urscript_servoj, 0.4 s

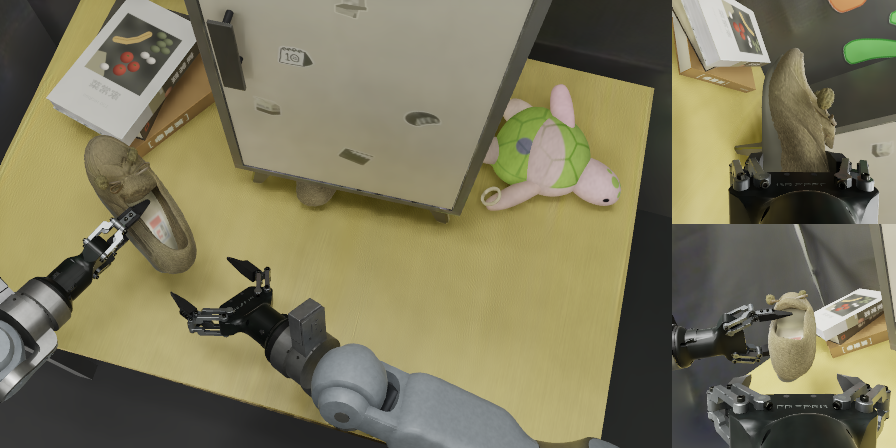R joints -29 65 -46 120 73 -21 29, 352 229 254, 40 86 -33, 78 -51 -37, 101. L joints 138 -37 -72 -126 -130 7 2, 421 346 252, 90 -29 -32, 19 -38 90, 71. Camera 102 -41 1283, 34 9 -94, 25 -97 0
servoj([-0.5017, 1.1325, -0.7979, 2.0921, 1.2790, -0.3735, 0.5137]) # right
rq_move(2) # right
servoj([2.4159, -0.6388, -1.2564, -2.1931, -2.2736, 0.1190, 0.0281]) # left
rq_move(78) # left

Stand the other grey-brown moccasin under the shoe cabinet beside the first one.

servoj([-0.5010, 1.1356, -0.7976, 2.0958, 1.2793, -0.3763, 0.5144]) # right
rq_move(0) # right
servoj([2.4122, -0.6398, -1.2550, -2.1960, -2.2717, 0.1168, 0.0317]) # left
rq_move(180) # left
